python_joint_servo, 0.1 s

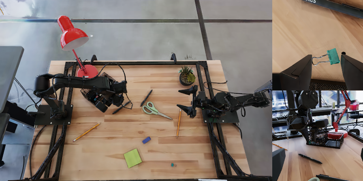R joints 9 1 1 2 23 3, 30 -220 192, 24 97 1, 97 -24 -7, 80. L joints 10 98 66 -53 -5 49, 74 149 72, 11 -7 -99, -78 61 -12, 28. Camera -305 23 1026, 42 -2 -91, -2 -100 1
right.servo_j([0.159, 0.024, 0.010, 0.032, 0.400, 0.059])
right.gripper.move(0.080)
left.servo_j([0.177, 1.713, 1.160, -0.929, -0.096, 0.849])
left.gripper.move(0.028)

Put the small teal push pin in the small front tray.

left.servo_j([0.297, 1.640, 1.087, -1.053, -0.132, 0.975])
left.gripper.move(0.000)
